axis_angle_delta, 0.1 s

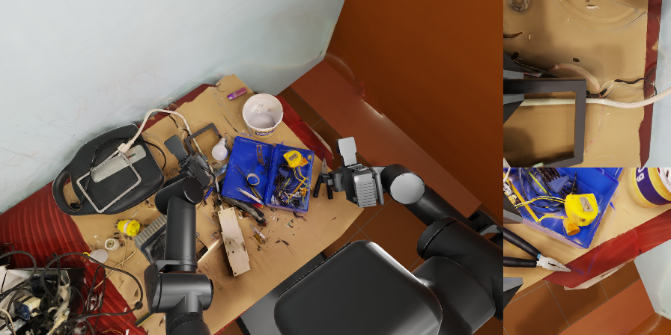R 281 -306 137, 41 -15 -90, -33 -95 0, 55. L 608 37 42, 55 -17 -82, -2 -98 20, 17. Camera 204 56 1033, 25 -17 -95, -55 -84 0

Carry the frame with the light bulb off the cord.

right position: 0.0 0.0 0.0; rotation: -0.83 -0.39 -0.39 0.1; gripper: 5.6
left position: 0.8 -0.2 0.5; rotation: -0.59 -0.80 -0.11 0.6; gripper: 0.0
